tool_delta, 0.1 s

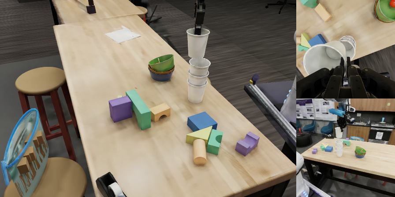R 177 368 917, 0 99 -15, 11 15 98, 7. Camera 653, 0 59 81, 100 0 0

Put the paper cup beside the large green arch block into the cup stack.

R486511513497502502494
